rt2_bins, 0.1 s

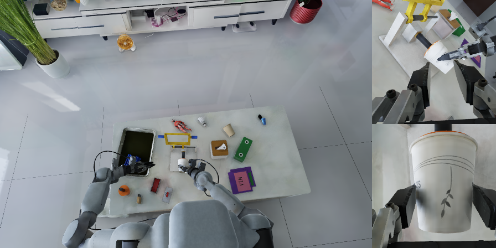R 396 38 59, 43 39 -81, -15 -86 -49, 60. L 400 230 172, 24 -90 -37, -61 -44 66, 27. Camera 69 29 1474, 42 -2 -91, -7 -100 -1

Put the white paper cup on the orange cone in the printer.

0 128 128 128 128 128 128 119 128 128 128 128 128 128 187
